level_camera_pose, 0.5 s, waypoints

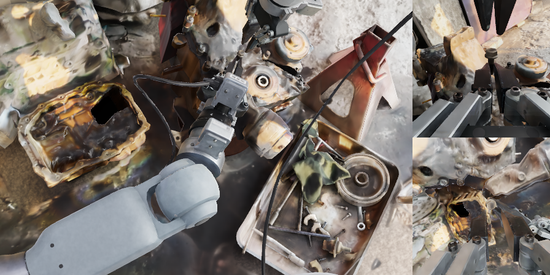R 73 658 472, -26 96 6, 35 15 -92, 17. L 59 703 469, 30 17 94, 90 27 -33, 6. Camera 1195, 0 92 40, 100 0 0
R518665368474596506535515408017 L515676367530517594590527467006

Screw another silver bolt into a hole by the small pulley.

R517671369474596505532513406017 L515676367530517594590527467000
